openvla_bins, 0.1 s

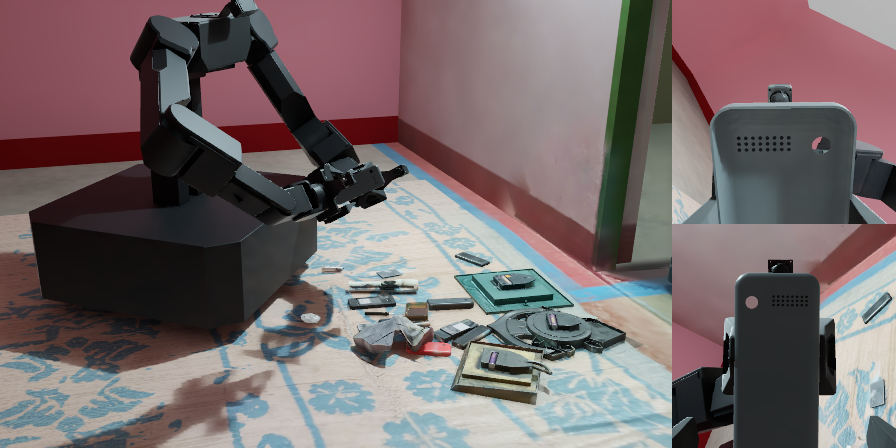R 18 -78 1695, 61 -20 77, 40 91 -8, 73. L 66 -98 1749, -14 -3 -99, -39 -92 8, 51. Camera 883, 0 -94 -34

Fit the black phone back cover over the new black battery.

128 128 128 128 128 128 189 128 128 128 128 128 128 103
